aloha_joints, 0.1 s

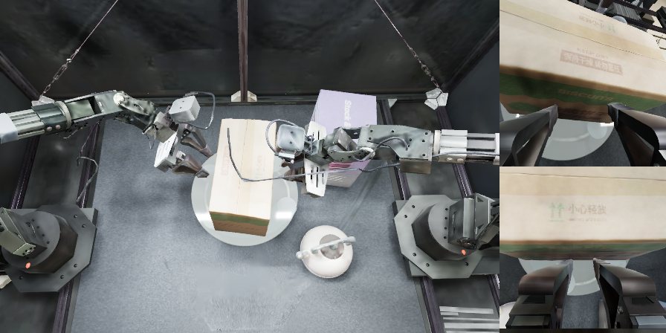R joints -18 -11 34 6 30 -16, 121 -84 174, 14 58 -80, 99 -13 7, 21. L joints 42 -2 33 -59 49 73, 148 88 171, -29 -70 -65, -94 10 32, 53. Camera -171 8 851, 41 -2 -91, -3 -100 1
[0.731, -0.033, 0.584, -1.034, 0.851, 1.273, 1.00, -0.320, -0.190, 0.594, 0.106, 0.526, -0.276, 0.40]

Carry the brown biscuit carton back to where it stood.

[0.711, -0.013, 0.583, -1.047, 0.837, 1.290, 1.00, -0.318, -0.178, 0.590, 0.115, 0.511, -0.283, 0.42]
